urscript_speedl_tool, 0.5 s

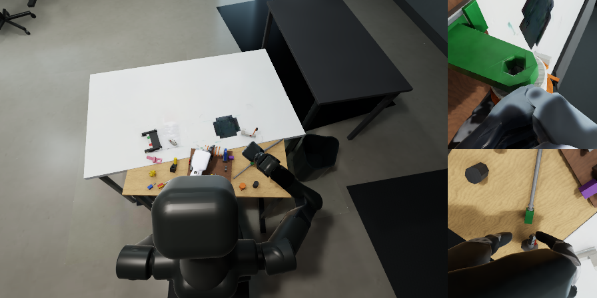R 150 993 478, 18 98 7, -72 8 69, 27, tips -22 106 164, -24 154 181, -27 98 112, -46 102 113, -63 103 107. L -41 1033 539, 67 47 57, 18 -85 49, 53, tips 47 100 159, 49 175 163, 42 111 102, 62 113 95, 77 117 89. Camera 1125, 1 88 47, 100 -2 0

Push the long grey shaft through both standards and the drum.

speedl(in_tool([-0.031, 0.043, 0.078, 0.81, 0.04, -0.38]), a=5) # right
rq_move(169) # right
set_thumb([0.000, 0.000, 0.000]) # right
set_index([0.000, 0.000, 0.000]) # right
set_middle([0.000, 0.000, 0.000]) # right
set_ring([0.000, 0.000, 0.000]) # right
set_little([0.000, 0.000, 0.000]) # right
speedl(in_tool([0.000, 0.000, 0.000, 0.00, 0.00, 0.00]), a=5) # left
rq_move(243) # left
set_thumb([0.000, 0.000, 0.000]) # left
set_index([0.000, 0.000, 0.000]) # left
set_middle([0.000, 0.000, 0.000]) # left
set_ring([0.000, 0.000, 0.000]) # left
set_little([0.000, 0.000, 0.000]) # left
